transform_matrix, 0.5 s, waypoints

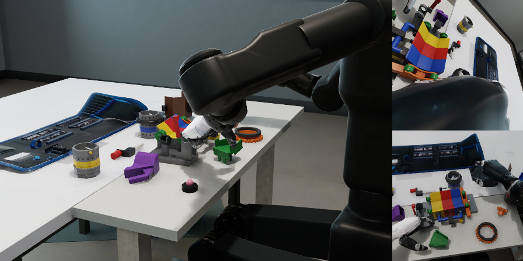R 551 -36 156, 22 80 -56, 75 22 62, 22, tips -33 89 167, -36 135 178, -33 94 115, -52 95 113, -70 99 108. L 348 133 63, -10 -69 -72, 97 -23 8, 80, tips 2 73 167, 4 169 177, 14 99 111, 32 102 111, 50 107 111. Camera -226 1169 466, 50 -81 -30, -85 -53 0
right matrix: -0.621 0.754 0.216 0.551 0.552 0.224 0.803 -0.036 0.557 0.618 -0.555 0.156; gripper: 0.022; thumb: -0.033 0.089 0.167; index: -0.036 0.135 0.178; middle: -0.033 0.094 0.115; ring: -0.052 0.095 0.113; little: -0.070 0.099 0.108
left matrix: 0.217 0.971 -0.101 0.348 0.687 -0.225 -0.691 0.133 -0.694 0.080 -0.716 0.063; gripper: 0.080; thumb: 0.002 0.073 0.167; index: 0.004 0.169 0.177; middle: 0.014 0.099 0.111; ring: 0.032 0.102 0.111; little: 0.050 0.107 0.111

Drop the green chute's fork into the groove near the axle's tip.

right gripper: 0.027
left matrix: 0.225 0.967 -0.116 0.344 0.675 -0.241 -0.697 0.121 -0.703 0.079 -0.707 0.049; gripper: 0.077
